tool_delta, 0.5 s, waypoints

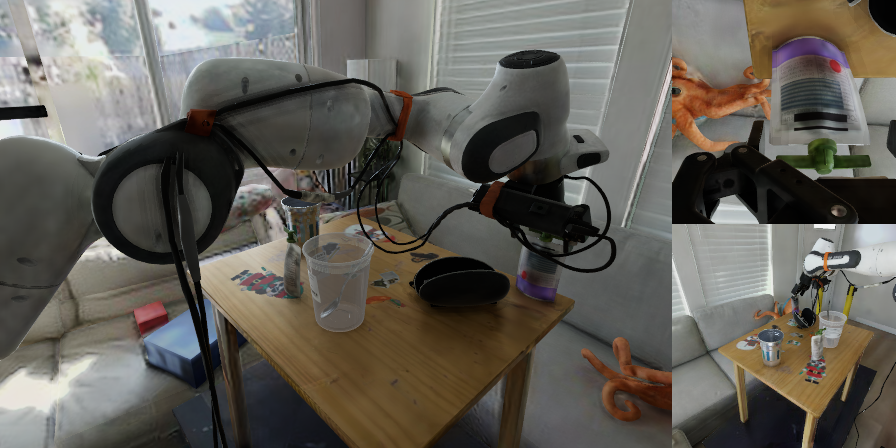R 361 304 616, 36 89 29, -63 0 78, 88. Camera 413, -1 39 92, 100 2 0

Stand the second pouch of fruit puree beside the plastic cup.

R486498503500495500499
